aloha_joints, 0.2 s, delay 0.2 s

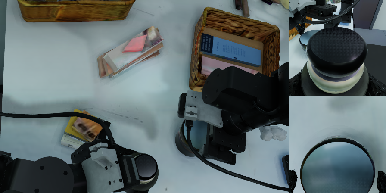R joints 76 90 57 -45 0 0, 77 -102 73, 5 20 -98, 97 -26 0, 93. L joints -101 64 15 31 -20 -6, -12 63 150, 15 -94 -29, -99 -15 0, 61. Camera -123 198 733, 37 -25 -89, -10 -97 23
[-1.770, 1.108, 0.263, 0.533, -0.350, -0.104, 0.65, 1.325, 1.565, 0.999, -0.793, 0.002, -0.001, 0.99]

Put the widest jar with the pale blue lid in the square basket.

[-1.770, 1.108, 0.263, 0.533, -0.350, -0.104, 0.60, 1.317, 1.582, 0.966, -0.741, -0.011, -0.007, 1.00]
